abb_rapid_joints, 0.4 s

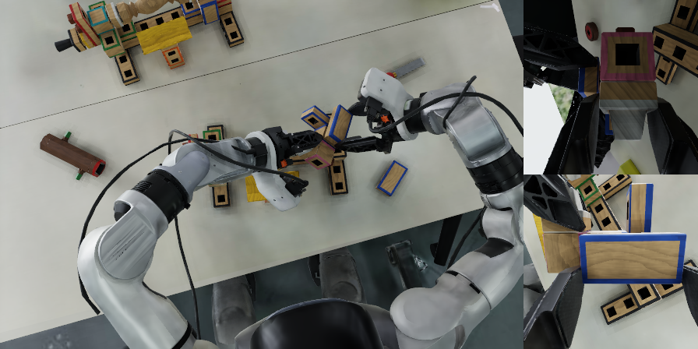R joints -62 -74 34 4 58 59 60, 302 -143 152, 19 71 -67, 79 -52 -32, 63. L joints -118 42 -119 6 -6 -28 2, 290 -79 155, 13 -82 -56, 2 57 -82, 31. Camera 146 32 834, 16 -4 -99, -22 -98 0
T_ROB_R: MoveAbsJ [-61.5,-74.2,33.7,3.6,57.8,58.9,60.2], vmax, fine, tool0;
T_ROB_R: g_MoveTo 62.8;
T_ROB_L: MoveAbsJ [-117.7,42.2,-118.8,6.4,-6.0,-27.5,1.8], vmax, fine, tool0;
T_ROB_L: g_MoveTo 31.3;

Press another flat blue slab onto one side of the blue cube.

T_ROB_R: MoveAbsJ [-61.0,-73.2,34.0,3.3,58.1,59.5,59.0], vmax, fine, tool0;
T_ROB_R: g_MoveTo 21.5;
T_ROB_L: MoveAbsJ [-117.7,42.5,-118.7,5.8,-5.7,-26.8,2.6], vmax, fine, tool0;
T_ROB_L: g_MoveTo 0.0;
